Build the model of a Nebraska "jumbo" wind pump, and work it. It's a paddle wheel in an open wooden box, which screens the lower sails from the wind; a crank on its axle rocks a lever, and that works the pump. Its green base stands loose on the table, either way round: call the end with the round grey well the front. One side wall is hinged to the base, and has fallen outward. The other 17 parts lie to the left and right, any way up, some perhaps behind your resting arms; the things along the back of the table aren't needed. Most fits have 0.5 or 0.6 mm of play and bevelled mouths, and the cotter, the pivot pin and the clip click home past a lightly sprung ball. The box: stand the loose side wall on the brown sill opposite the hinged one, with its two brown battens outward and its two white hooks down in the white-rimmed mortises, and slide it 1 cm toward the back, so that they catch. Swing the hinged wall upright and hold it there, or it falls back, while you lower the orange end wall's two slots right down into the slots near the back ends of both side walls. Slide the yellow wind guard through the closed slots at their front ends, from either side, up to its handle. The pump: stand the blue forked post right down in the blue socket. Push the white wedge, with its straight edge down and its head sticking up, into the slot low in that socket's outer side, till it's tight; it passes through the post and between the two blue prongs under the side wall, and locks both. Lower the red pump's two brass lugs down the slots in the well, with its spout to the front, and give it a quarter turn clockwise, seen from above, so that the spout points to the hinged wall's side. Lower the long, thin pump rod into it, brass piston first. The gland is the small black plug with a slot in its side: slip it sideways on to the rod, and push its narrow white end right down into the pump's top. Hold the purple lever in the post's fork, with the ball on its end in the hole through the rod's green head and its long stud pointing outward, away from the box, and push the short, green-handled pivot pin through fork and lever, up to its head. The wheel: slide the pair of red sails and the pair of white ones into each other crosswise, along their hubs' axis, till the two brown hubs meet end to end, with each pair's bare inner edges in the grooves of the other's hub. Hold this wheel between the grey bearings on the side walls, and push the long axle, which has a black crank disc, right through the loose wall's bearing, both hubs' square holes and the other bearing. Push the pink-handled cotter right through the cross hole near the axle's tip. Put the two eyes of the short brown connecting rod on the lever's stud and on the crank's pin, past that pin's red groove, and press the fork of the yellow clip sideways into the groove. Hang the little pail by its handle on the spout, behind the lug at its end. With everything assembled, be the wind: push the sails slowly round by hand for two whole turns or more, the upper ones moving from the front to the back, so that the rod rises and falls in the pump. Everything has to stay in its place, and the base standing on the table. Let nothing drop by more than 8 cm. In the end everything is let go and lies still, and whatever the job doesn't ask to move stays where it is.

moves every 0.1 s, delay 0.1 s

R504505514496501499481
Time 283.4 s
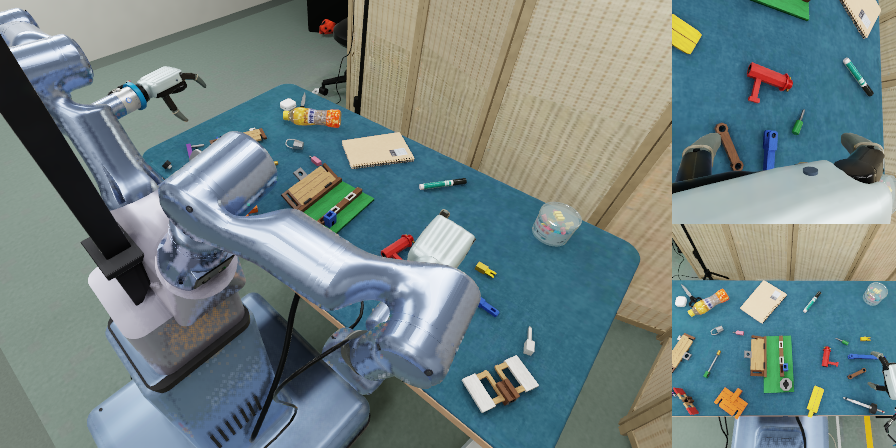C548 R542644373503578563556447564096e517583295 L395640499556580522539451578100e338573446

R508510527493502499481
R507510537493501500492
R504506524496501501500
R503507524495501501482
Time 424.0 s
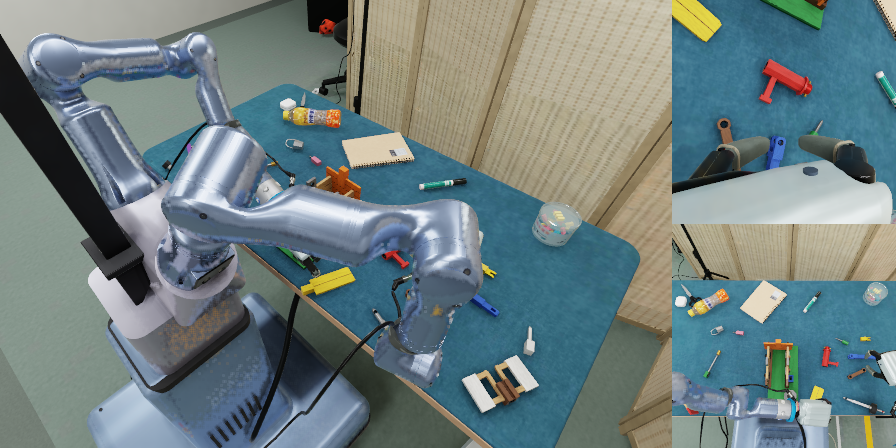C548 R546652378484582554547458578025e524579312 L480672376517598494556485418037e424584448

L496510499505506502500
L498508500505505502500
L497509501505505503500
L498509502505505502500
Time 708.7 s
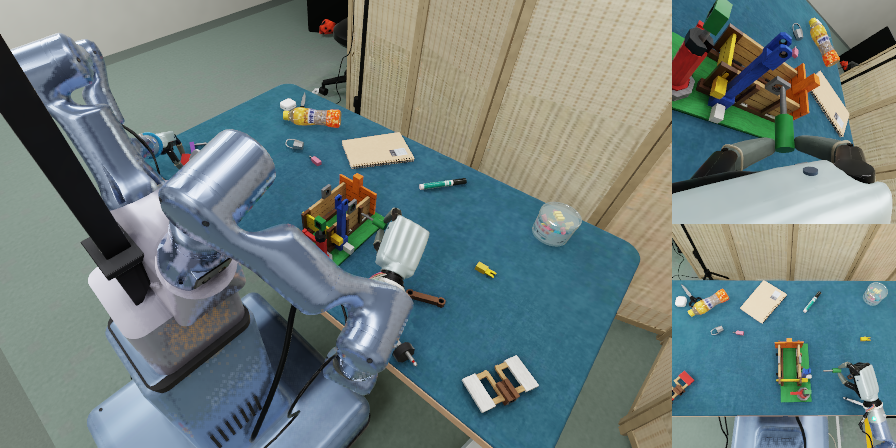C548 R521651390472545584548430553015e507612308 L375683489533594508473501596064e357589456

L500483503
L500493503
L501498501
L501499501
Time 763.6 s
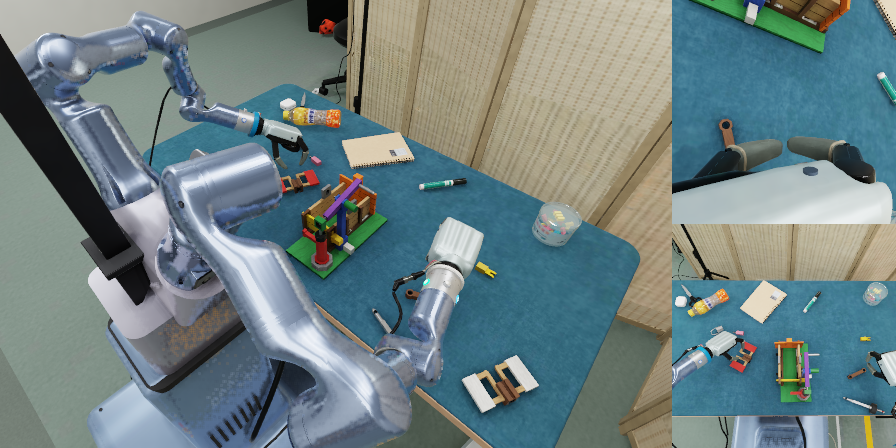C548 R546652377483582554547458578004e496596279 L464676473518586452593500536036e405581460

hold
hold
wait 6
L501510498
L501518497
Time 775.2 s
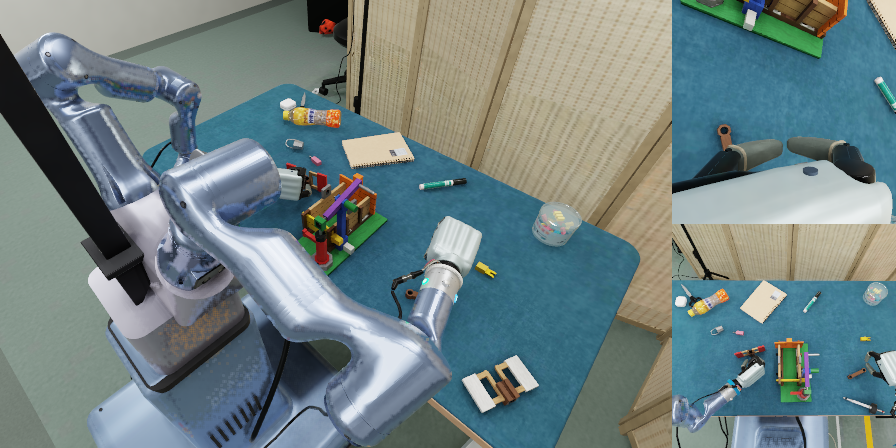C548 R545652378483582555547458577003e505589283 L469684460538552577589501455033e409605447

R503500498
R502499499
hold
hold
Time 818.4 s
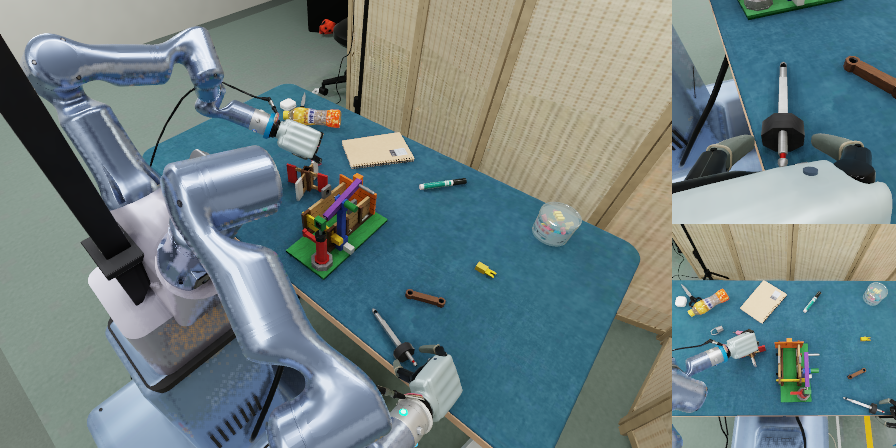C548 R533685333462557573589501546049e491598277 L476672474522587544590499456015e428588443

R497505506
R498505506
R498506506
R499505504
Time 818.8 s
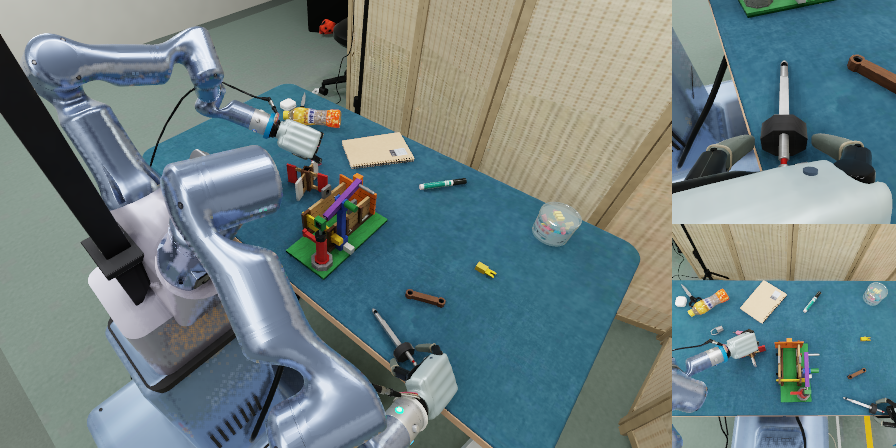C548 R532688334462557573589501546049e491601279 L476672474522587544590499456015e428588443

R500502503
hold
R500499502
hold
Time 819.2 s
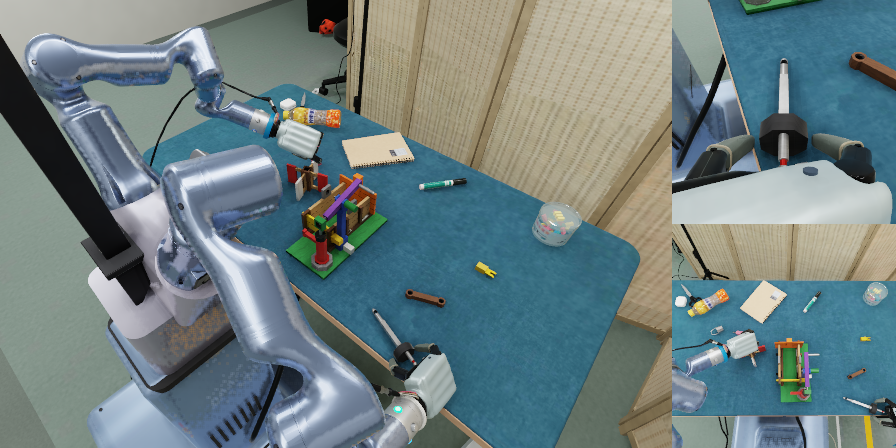C548 R532688335462557573589500546049e490602279 L476672474522587544590499456015e428588443

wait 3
R500500501501500500460
R500500500501500500460
R500500500500500500465
R500500500500500500465
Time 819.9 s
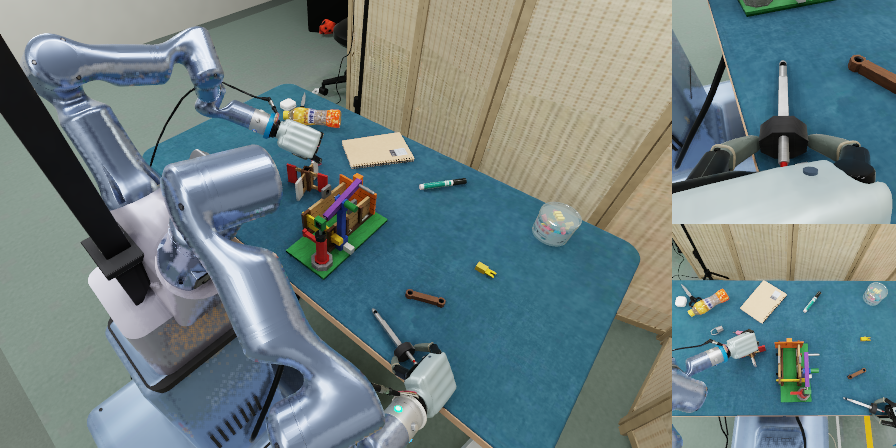C548 R532688335462556573589500546040e491602279 L476672474522587544590499456015e428588443

R500500499500501500465
R501485498
R500470499
R503477498
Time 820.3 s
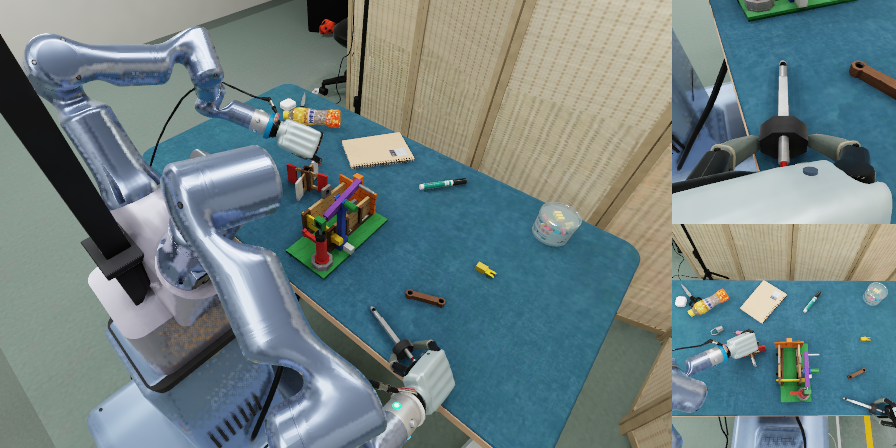C548 R532681335462556574589500546040e491598277 L476672474522587544590499456015e428588443

R502493497
hold
hold
hold
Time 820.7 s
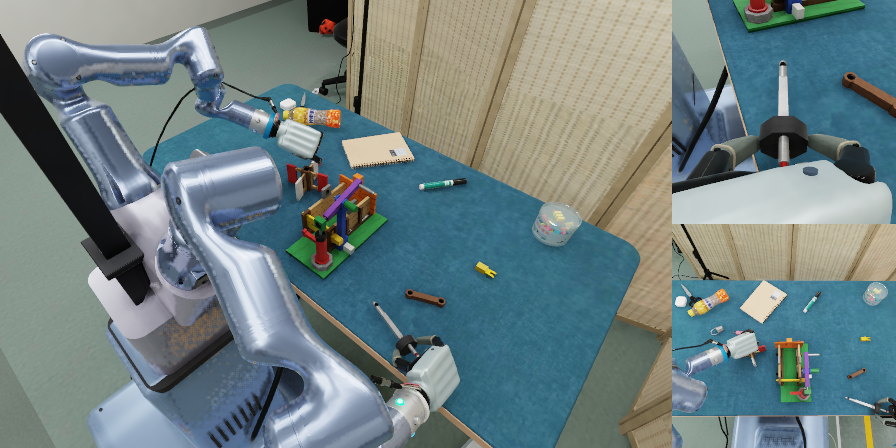C548 R532680335462556574589500546040e493594276 L476672474522587544590499456015e428588443

Re513498507
Re526497515
R501498502e531499521
Re530502525
R503498501e530505529
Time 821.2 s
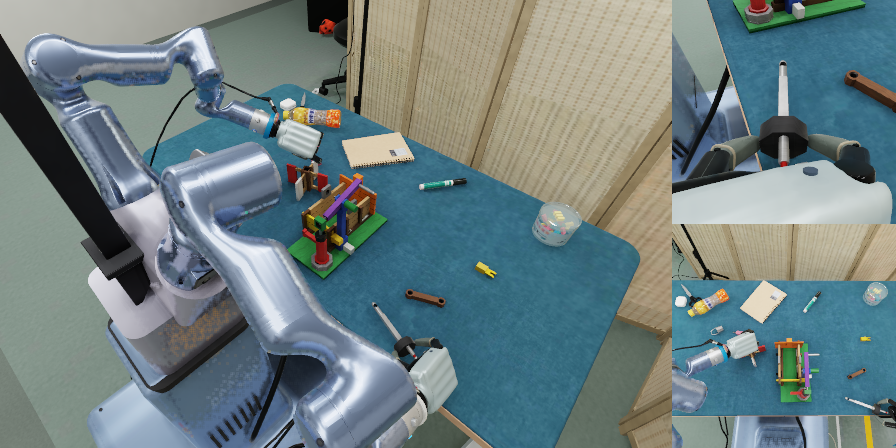C548 R530681334462555574590502545040e501595282 L476672474522587544590499456015e428588443

R506496502500498497490e530508534
R507495501499498497490e528511538
R507496498498499497490e527514544
R506497498498499497490e525520551
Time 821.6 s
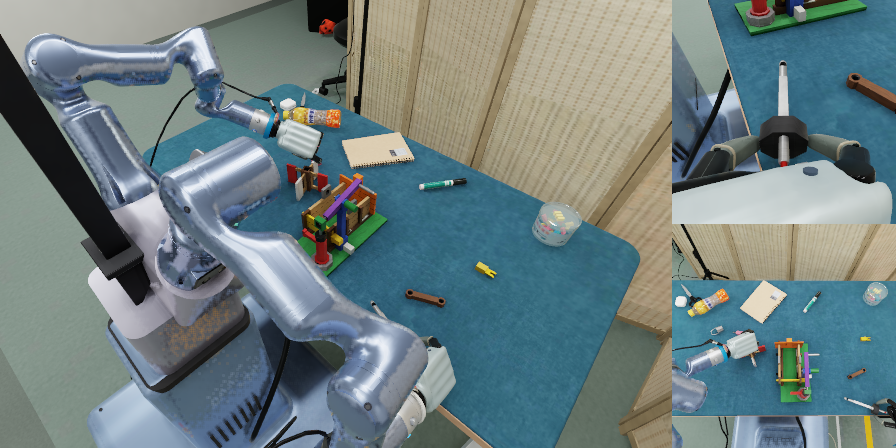C548 R531681335462555575589501545039e506597288 L476672474522587544590499456015e428588443

R504497498498499497490e520520547
R506497498498498496490
R508495498498497496490
R508495497498498496490e512511529
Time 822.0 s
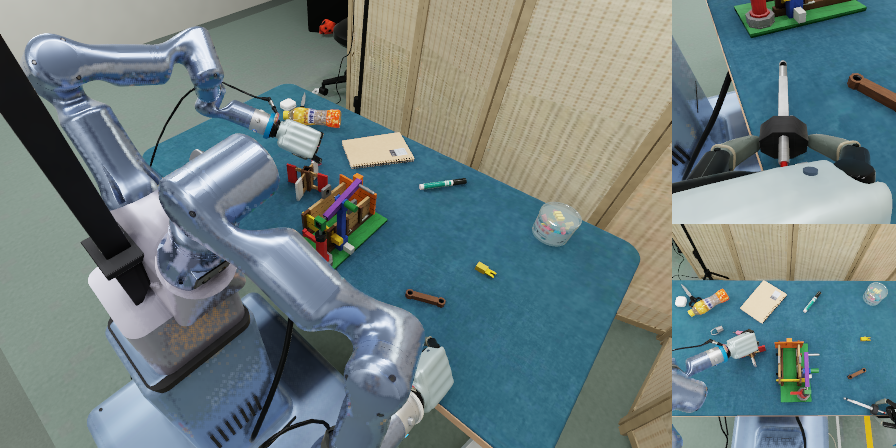C548 R530681336461553575589502545039e509600294 L476672474522587544590499456015e428588443

R507496496498499496490e511511528
R507496498497498495490
R508495499497497495490
R509494498498497495490
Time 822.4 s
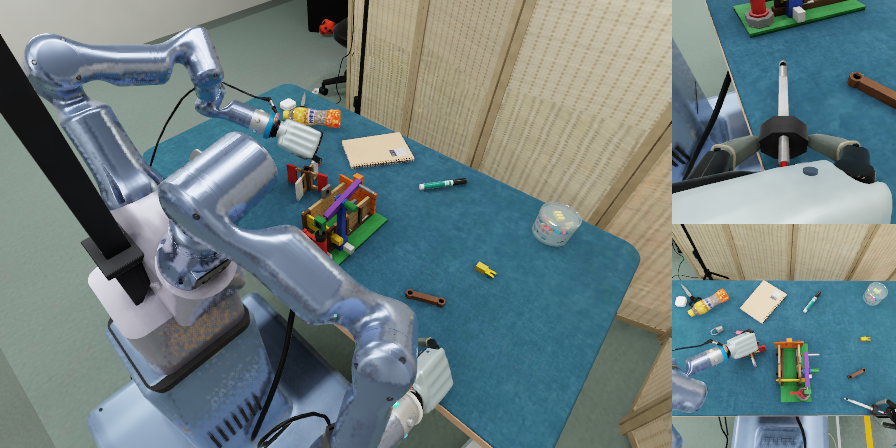C548 R531681335462554575589501545039e510601298 L476672474522587544590499456015e428588443

R507496497498498497490
R503499498
hold
hold
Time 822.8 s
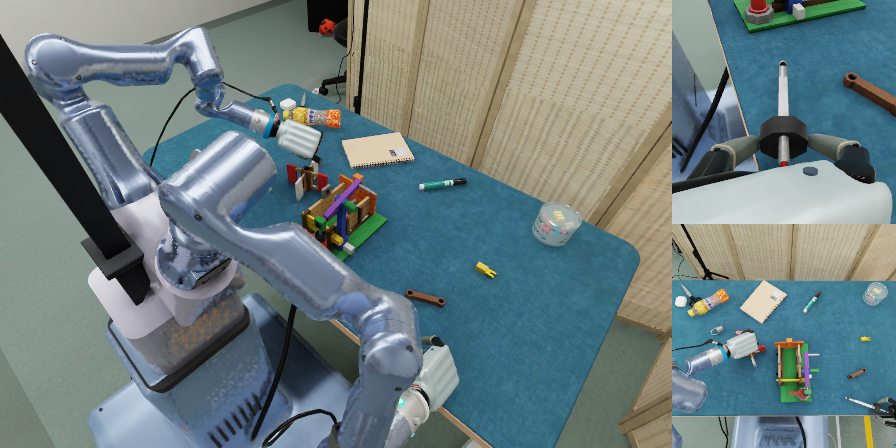C548 R532680335462556573589500546039e511601300 L476672474522587544590499456015e428588443

hold
hold
hold
hold
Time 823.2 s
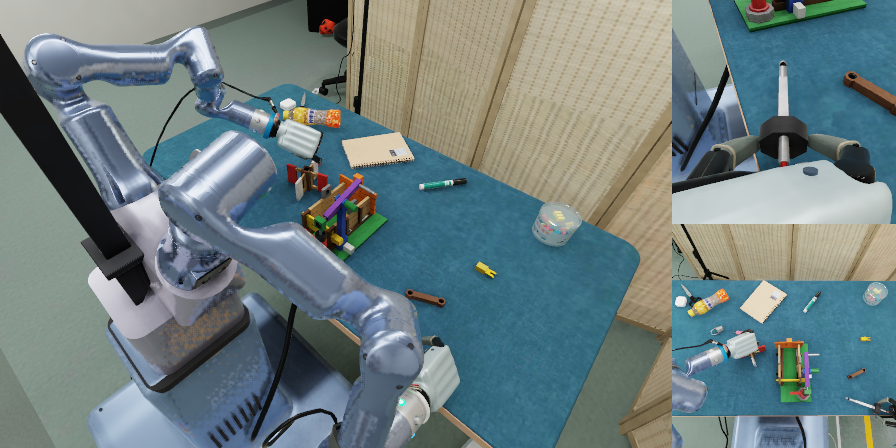C548 R532680335462556573589500546039e512601300 L476672474522587544590499456015e428588443

R503499505e502499501
R509498520502498502490e508493505
R517494542504495505490e515484511
R522486562505491506490e521476516
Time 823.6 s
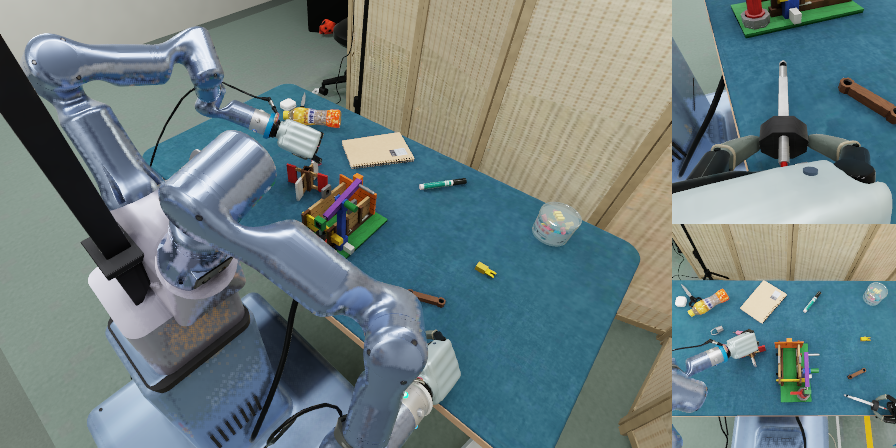C548 R536679346456551574587504550039e516596304 L476672474522587544590499456015e428588443

R521477578506488505490e523470520
R515468587505485503490e521467522
R507462587504482501490e518466522
R502460578503482499490e514469520
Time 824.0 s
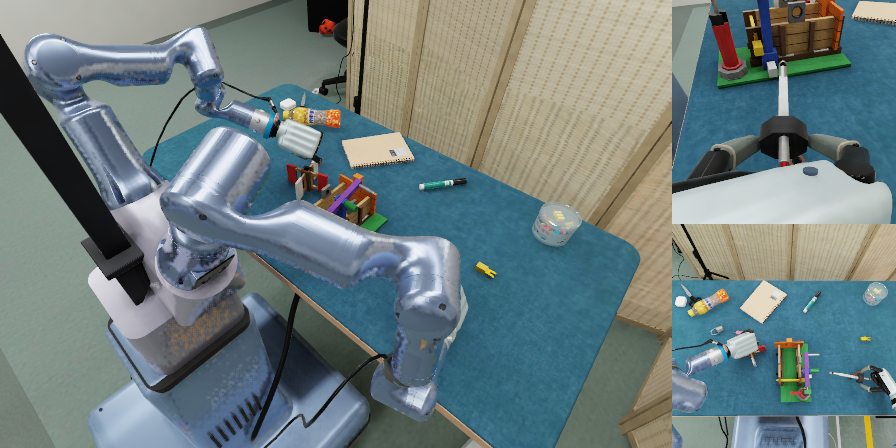C548 R540668376440544567576504565039e522587310 L476672474522587544590499456015e428588443

R499466560502486497490e509475516
R498477537501491497490e505484510
R499491514500496499490e502493504
R501499502
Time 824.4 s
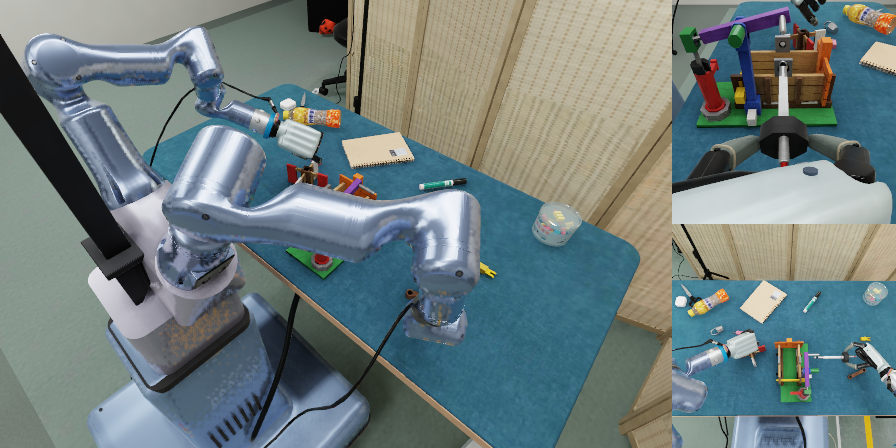C548 R539658393432544559566500575039e525579315 L476672474522587544590499456015e428588443

R501501499
R502501499
R502501499
hold
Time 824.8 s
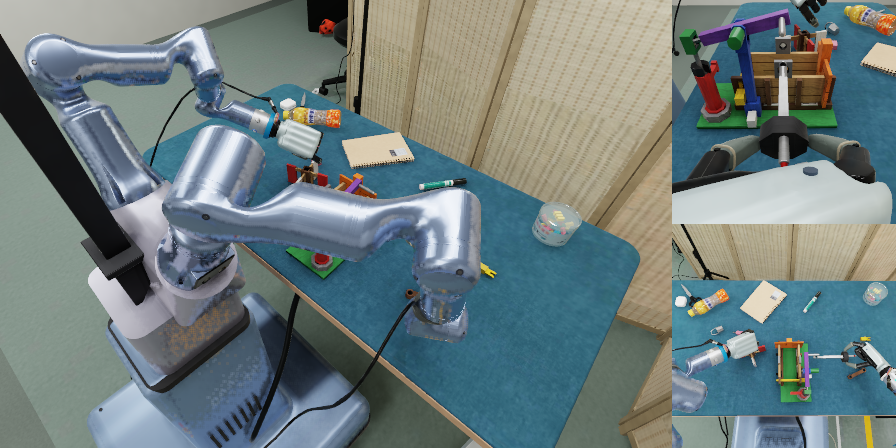C548 R540658393433544559566500575039e525579315 L476672474522587544590499456015e428588443

hold
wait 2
R500508500
R500514500
R498516500
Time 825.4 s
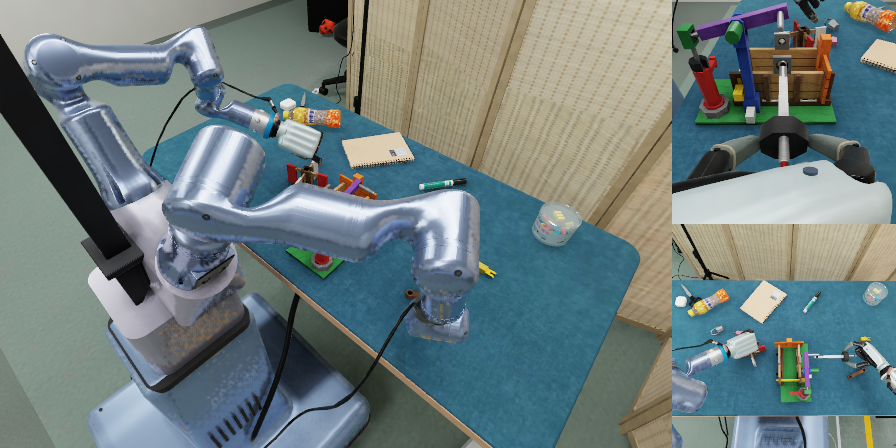C548 R540661393433545559566500575039e525581316 L476672474522587544590499456015e428588443

R499513499
R499510499
R499509499
R499508500
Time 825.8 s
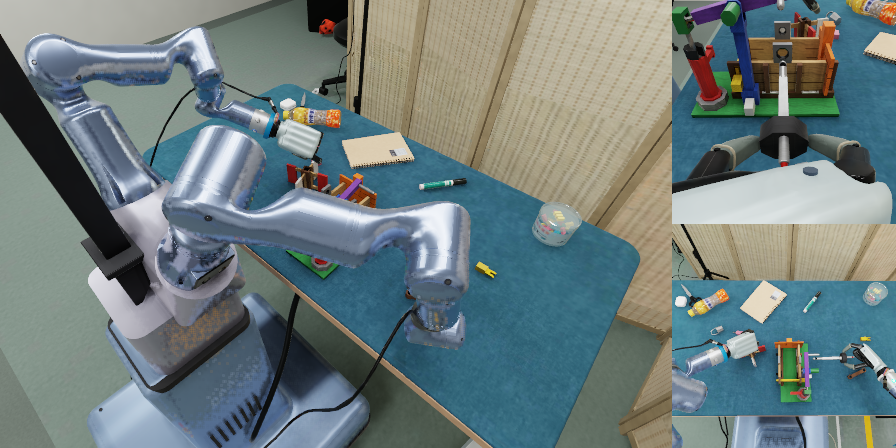C548 R540666393433545559566501575039e524586317 L476672474522587544590499456015e428588443

R499508500
R499507499
R499506499
R499503499
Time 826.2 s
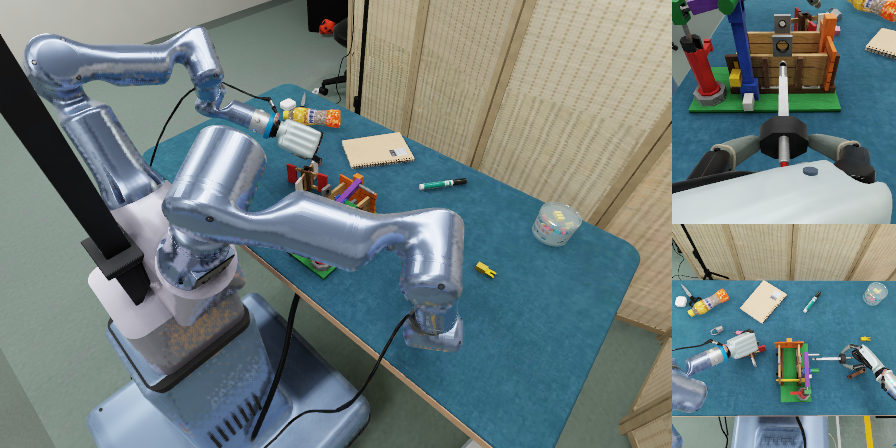C548 R540668393433545559566501575039e523589317 L476672474522587544590499456016e428588443

hold
hold
hold
L501499498498493499500
L502498497495486498500
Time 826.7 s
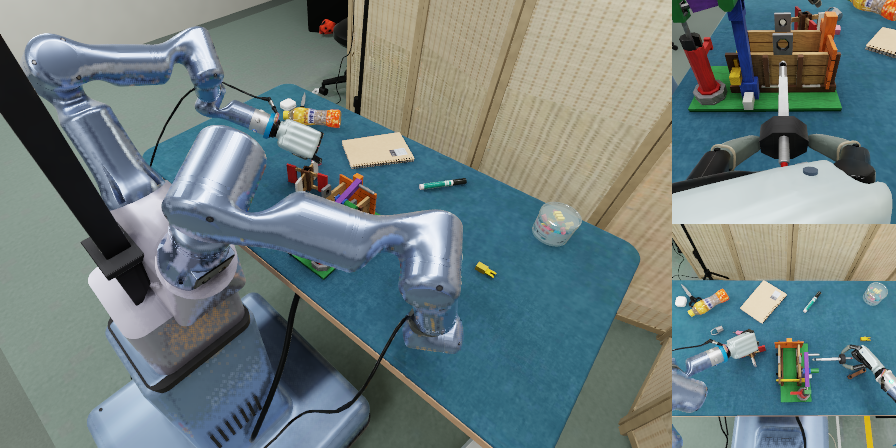C548 R540669393433545559566501575039e523589317 L476672474521587544591498459016e429587442

L504498494493483498500
L504498494494482498500
L504498494494482498500
L504499494493482498500
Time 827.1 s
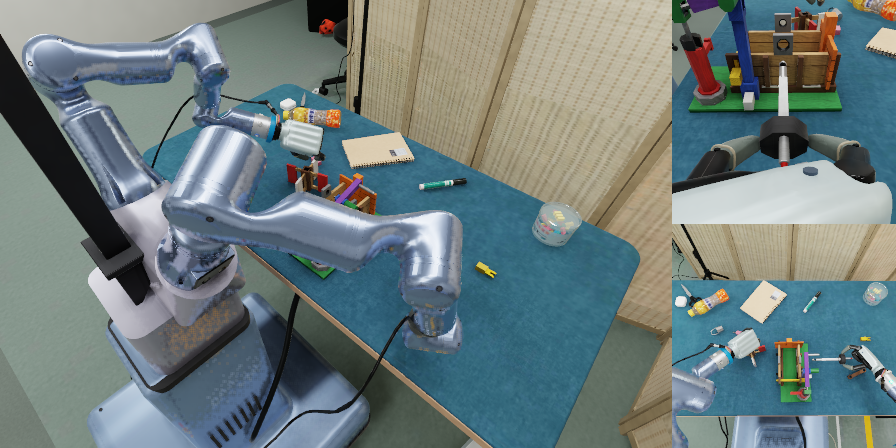C548 R540669393433544559566501575039e523589317 L477671473513591540598492484016e433583438

L504499494494482499500
L504497495494483499500
L505497494494483498500e507485494
L504497495494482498500
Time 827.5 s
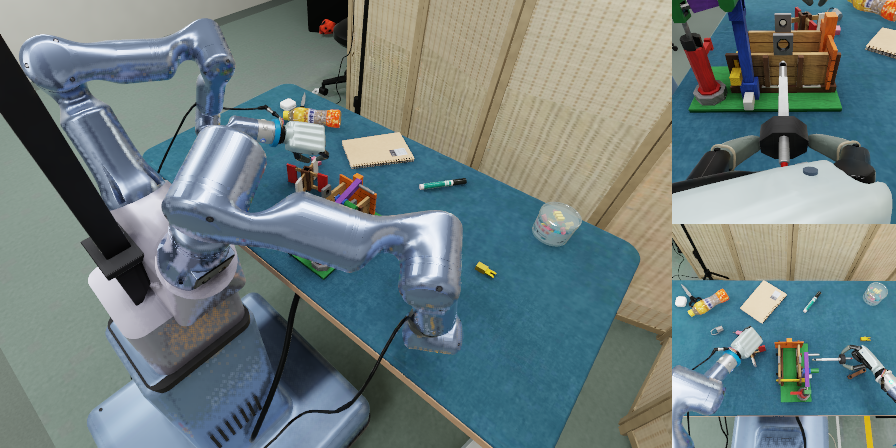C548 R540669393433544559566501575039e523589317 L479670470505594533599490513016e438578433

L504497494493481497500
L504497495494482498500
L504498495493482498500
L505497495493482498500
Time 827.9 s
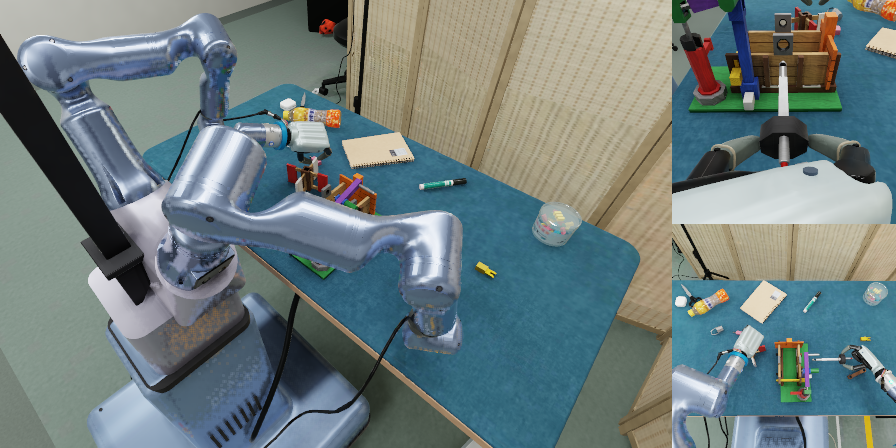C548 R540669393433544559566501575039e523589317 L480669469500597525591489540016e440573430

L504497495494482498500
L505497494494482498500
L505498494493482498500
L506497494493482497500e502491496
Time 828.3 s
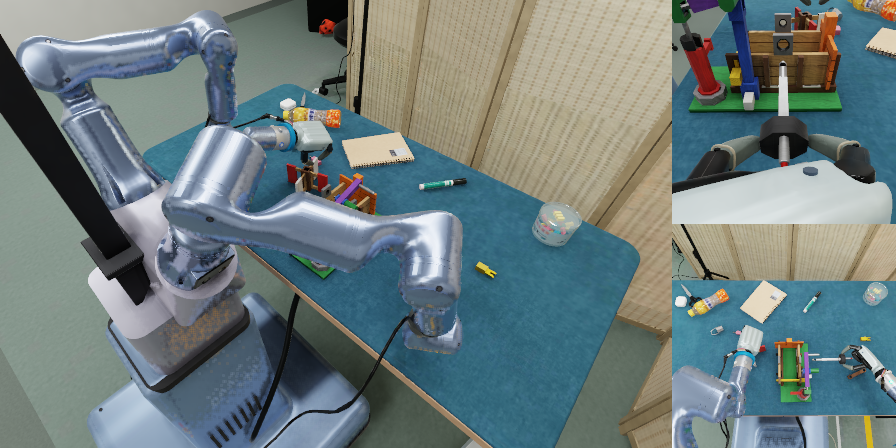C548 R540669393433544559566501575039e523589317 L481669467497598517580492560016e442569427

L505497494494482497500e501492497
L505497494493482497500
L505497494493482497500
L506496495494482497500
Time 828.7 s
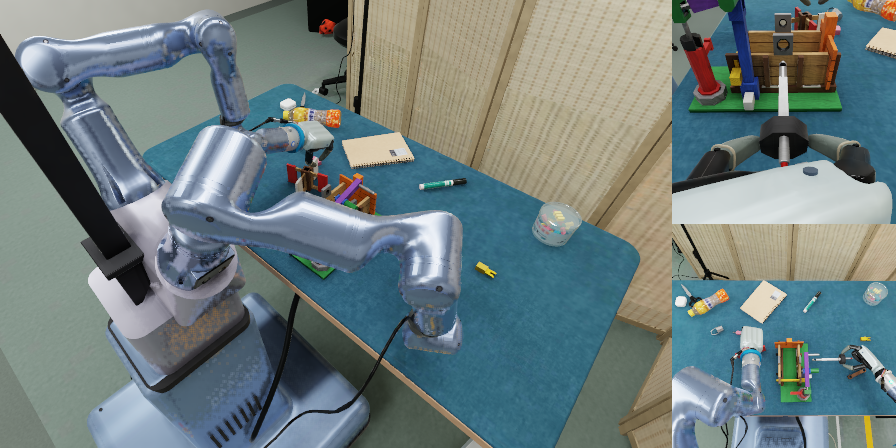C548 R540669393433544559566501575039e523589317 L483668465497600507559496581016e442567424

L506497495493481497500
L505498494493481497500
L504499496496489498500
L502499498499497499500
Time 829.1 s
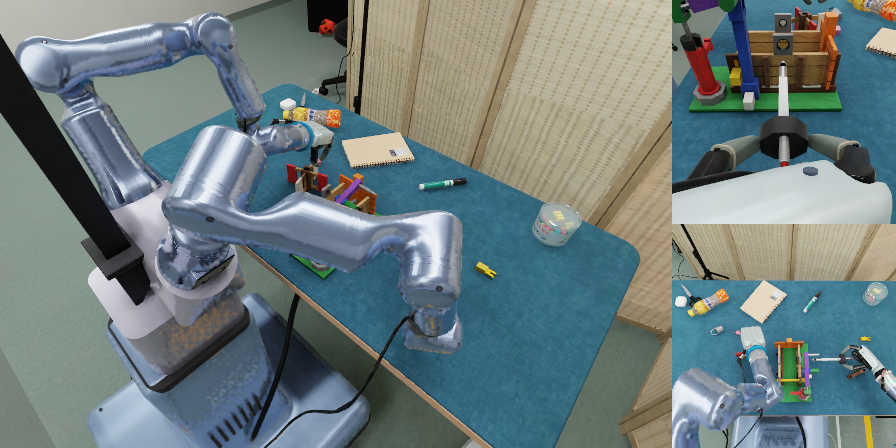C548 R540669393433544559566501575039e523589317 L484667464500600500542500591016e443566423

hold
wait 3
L500510499
L500519498
L498522498
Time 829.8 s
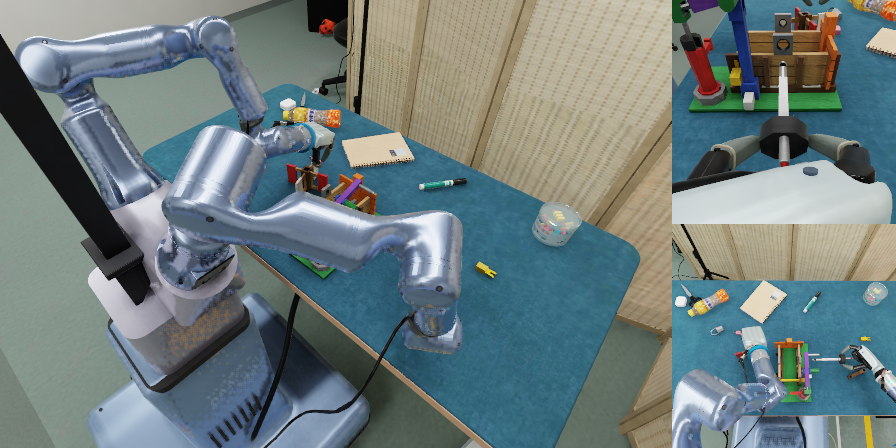C548 R540669393433544559566501575039e523589317 L485671463500600500541500591016e443569422

L498516499
L499512500
L499511501
L498511500
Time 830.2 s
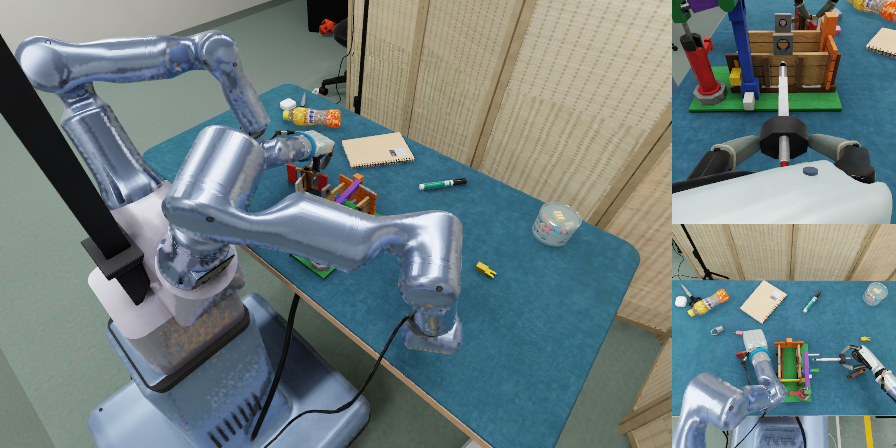C548 R540669393433544559566501575039e523589317 L485675463500600500542500591016e443574421

L499510500
L499509500
L499509501
L499509500
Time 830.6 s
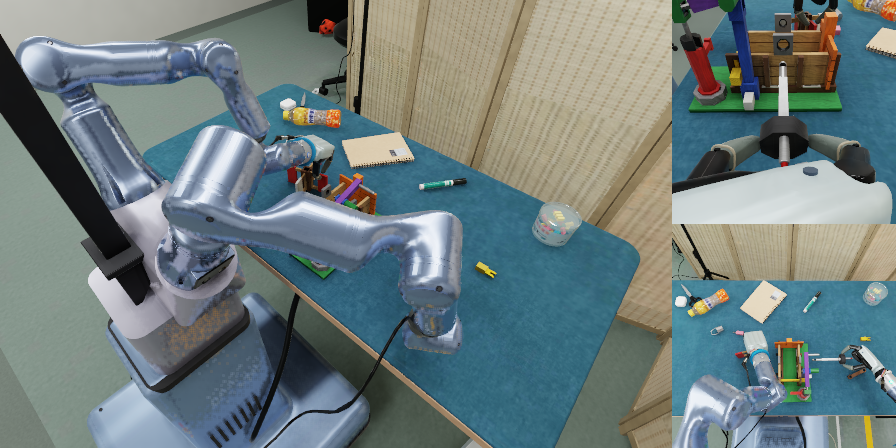C548 R540669393433544559566501575039e523589317 L484678463500600500541500591016e443577421

L499506500
L499503500
hold
hold
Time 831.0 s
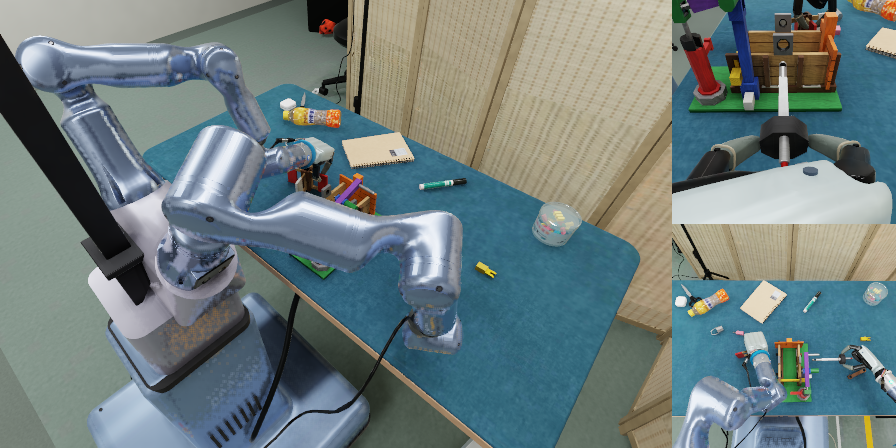C548 R540669393433544559566501575039e523589317 L484680463500600500541500591016e443578421

hold
L499501500500501500483
L500500500500501500483
hold
hold
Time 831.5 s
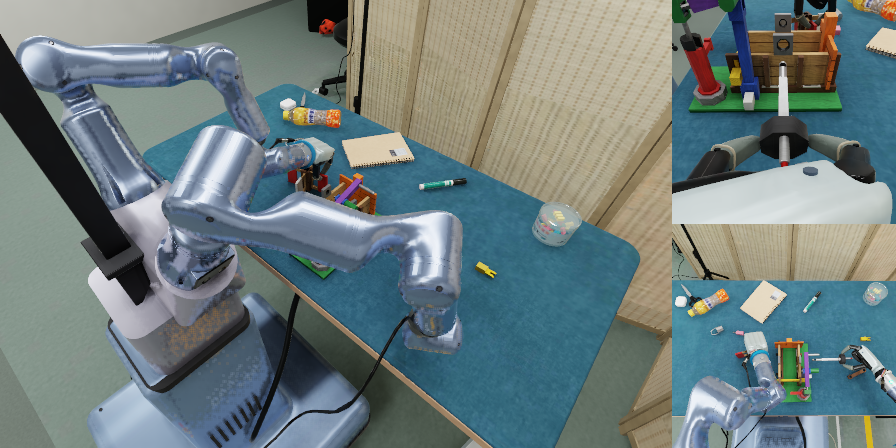C548 R540669393433544559566501575039e523589317 L484680463500600500543500591006e443577421

hold
L499485500
L499470500
L504474502
L505487502
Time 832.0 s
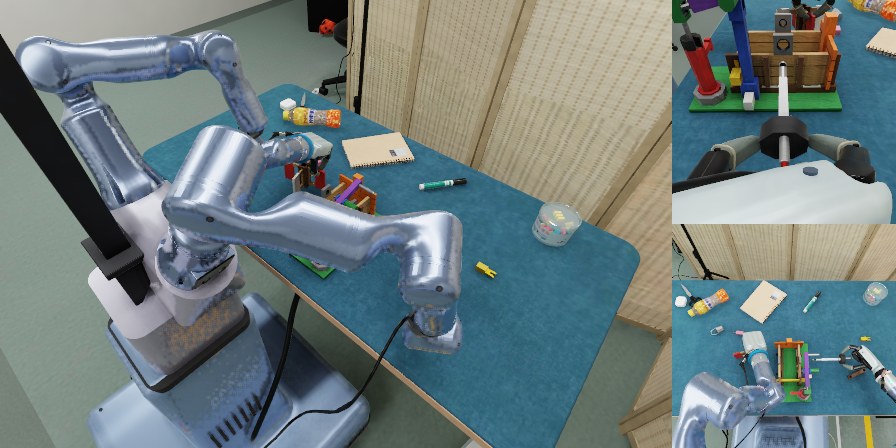C548 R540669393433544559566501575039e523589317 L484673463499600500542501591006e443572422

L502498499
L502499499
L502499500
L502499500
L502499500
L502499500
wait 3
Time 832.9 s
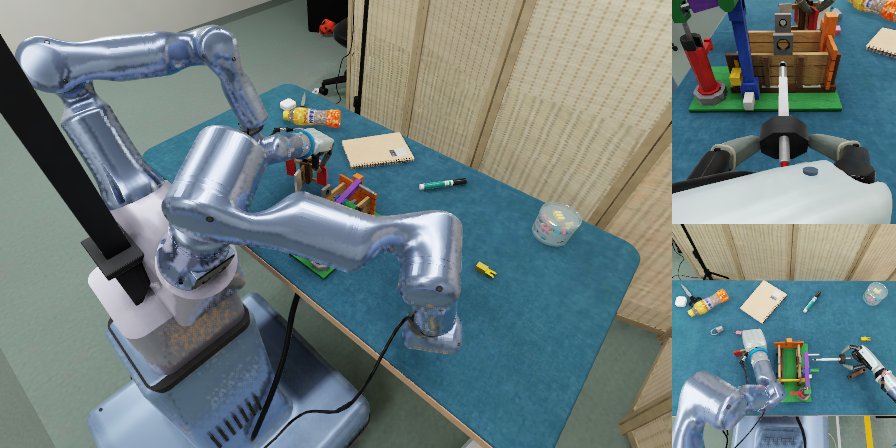C548 R540669393433544559566501575039e523589317 L484671462502600498543501590006e442566425

L494481502496501494499
L488463504492502488499
L483458509492502486499
L483465508491502485499
L483472505490502486499
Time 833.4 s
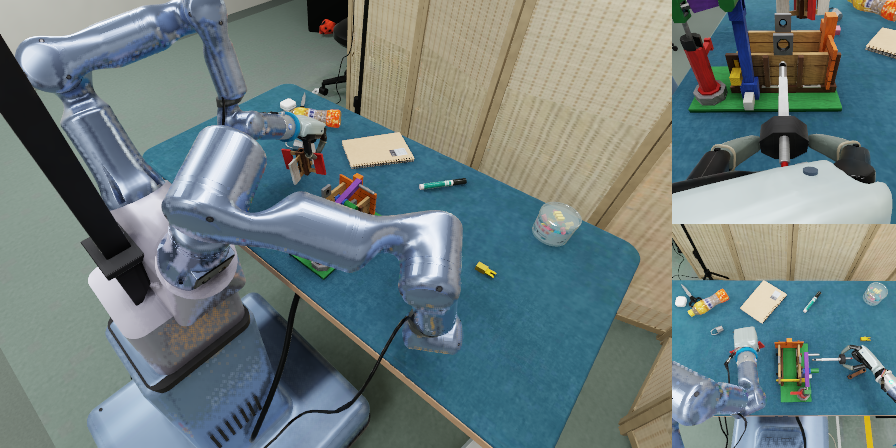C548 R540669393433544559566501575039e523589317 L480659463520597486546503589006e436556433

L485474505490502486499
L488476502490502485499
L489478501490502484499
L492479498491502485499
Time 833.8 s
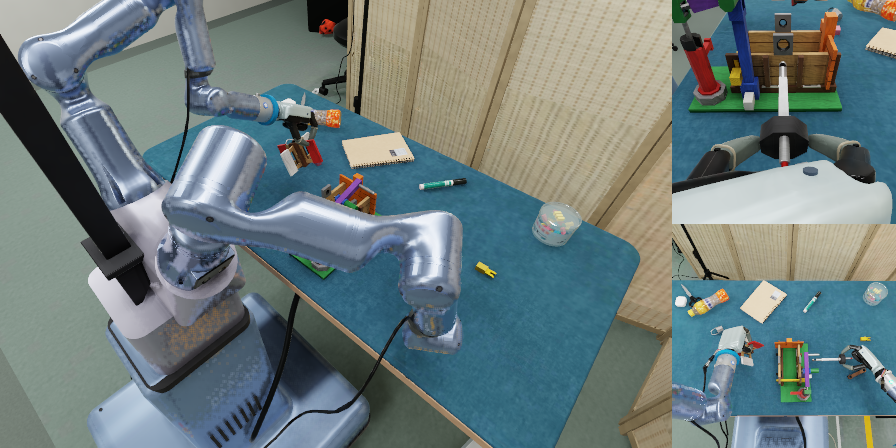C548 R540669393433544559566501575039e523589317 L476647462543585469551506586006e422550447

L493480497491502485499
L496481494490502484499e465507526
L497483494490501485499e466511524
L500484491489501484499
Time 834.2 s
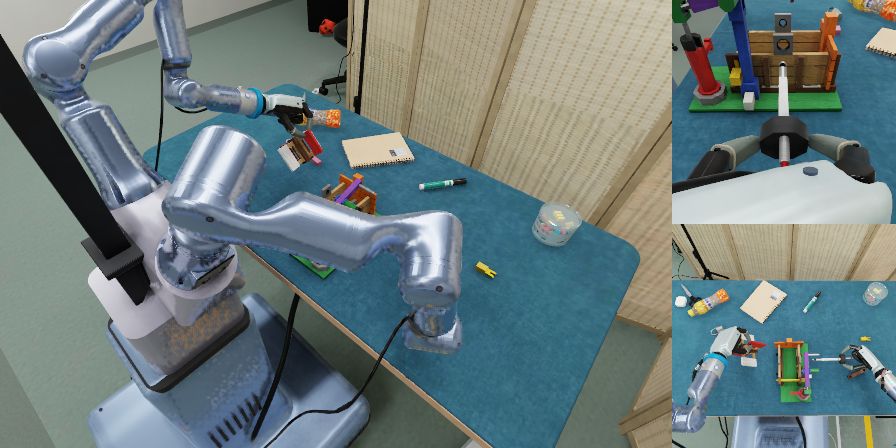C548 R540669393433544559566501575039e523589317 L476640459557570457555506583006e412552455

L503484488489502484499
L504487486490502484499
L507487484490502484499
L510489481489502484499
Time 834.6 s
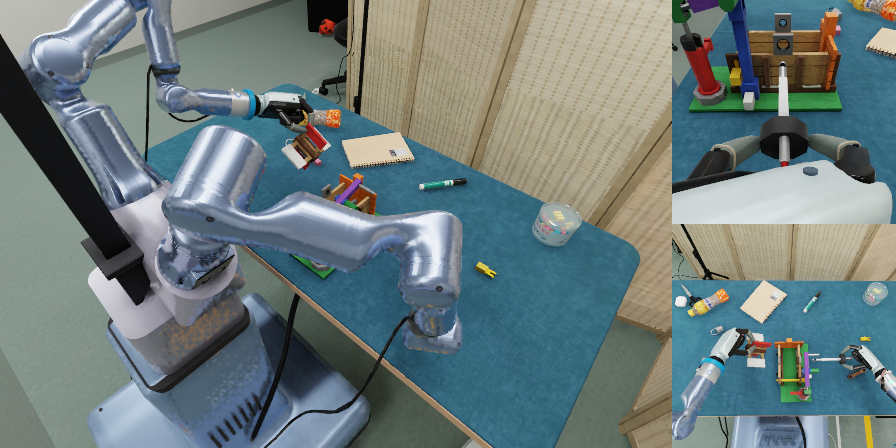C548 R540669393433544559566501575039e523589317 L479634453569548446559505580006e404560460

L512490479489502484499
L514492476489502484499
L516493475489502484499
L517496475490502486499
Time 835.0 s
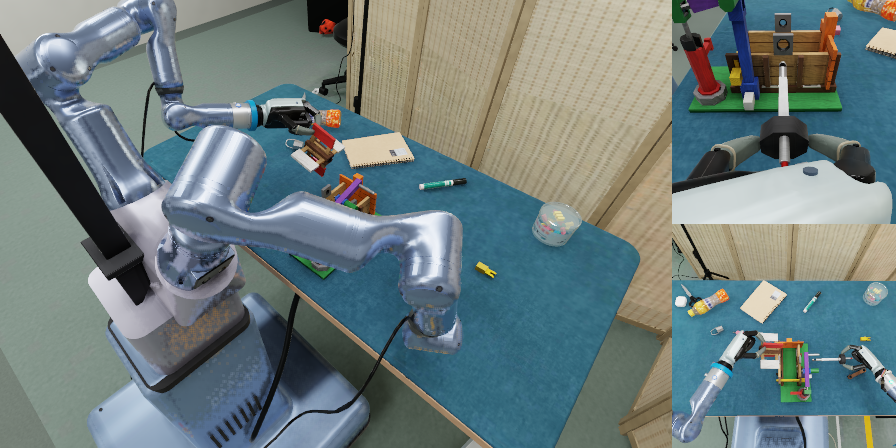C548 R540669393433544559566501575039e523589317 L486629442576519438563502577006e402574461

L515499477492502488499e499537495
L513500481493502490499e498533495
L506501490495500495499
L503507494497500497499
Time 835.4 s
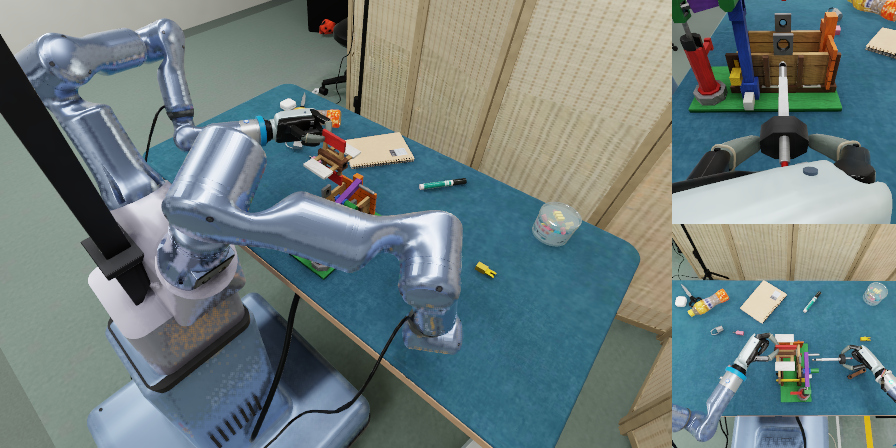C548 R540669393433544559566501575039e523589317 L490629436576506435565500576006e403585460

L503510496498500497499
L503512496
L502510496498500499499
L502508497498500498499
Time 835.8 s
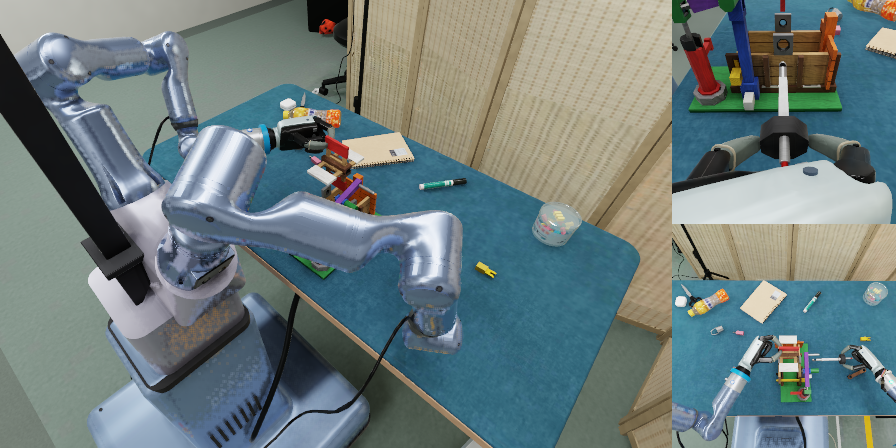C548 R540669393433544559566501575039e523589317 L491632435576502435566500576006e404589458

L502508497
L501508497499500499499
L501507497498500498499
L500505498
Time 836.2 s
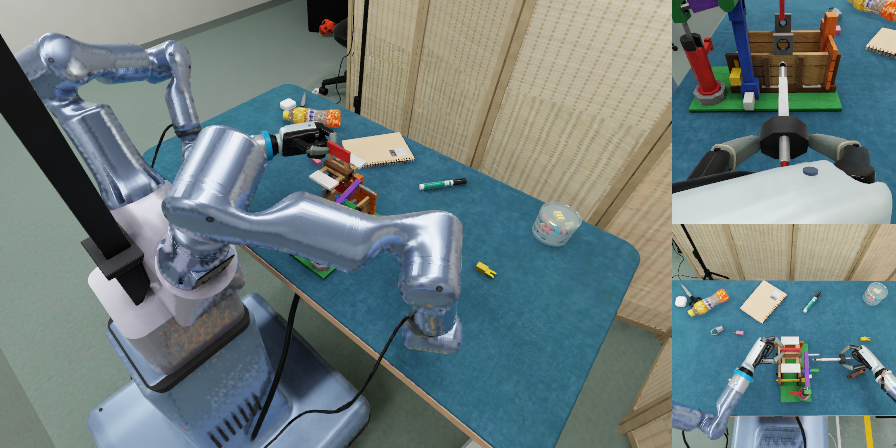C548 R540669393433544559566501575039e523589317 L492634433575499434566499575006e404592457

L500503499
hold
hold
hold
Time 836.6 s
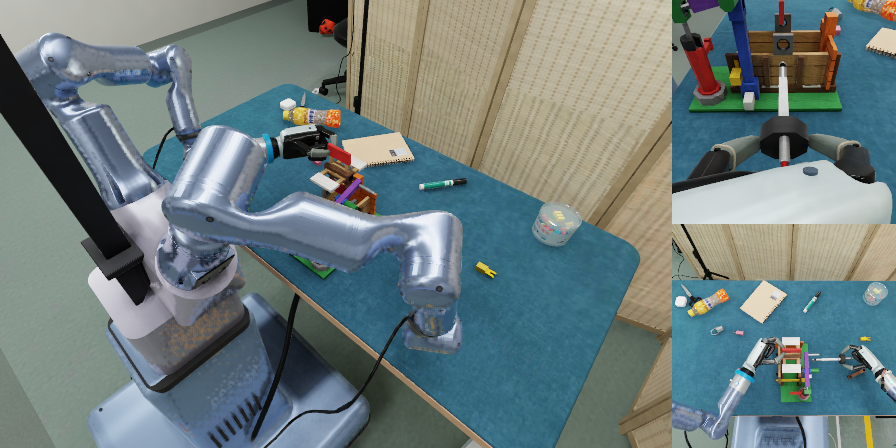C548 R540669393433544559566501575039e522590315 L492635433575499434566499575006e404594456

hold
Re497502486
Re492506473
Re487510467
Re484514467
R503503496e480517468
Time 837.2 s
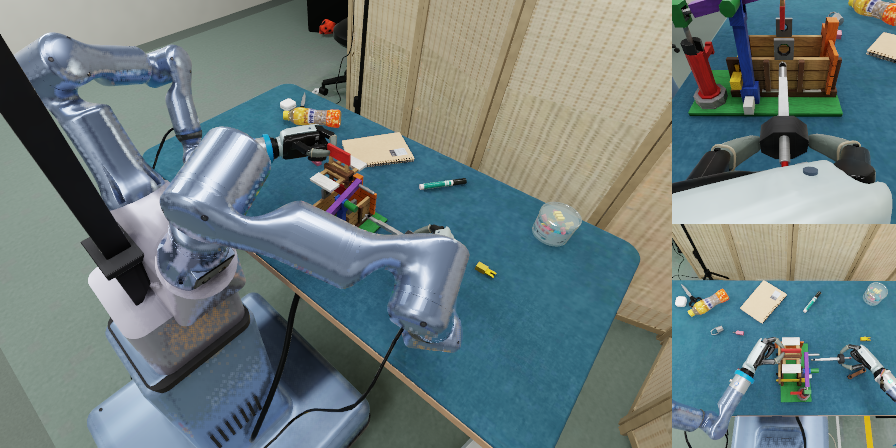C548 R538667395431542559564499577039e519592308 L492635433575499434566500575006e404594456

R507506492497503499490e476521468
R510506491497503499490e472525469
R512502493498504498490e469528471
R515502492498504498490
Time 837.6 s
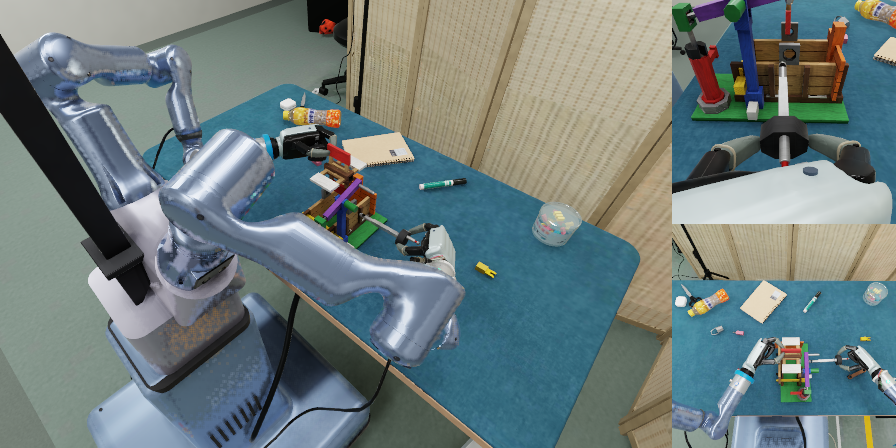C548 R535668396429541557563500578039e515597303 L492635433575499434566500575006e404594456

R518504490497505497490e475521477
R518504490497505497490e476519479
R518505489497505497490
R521504488496506496490
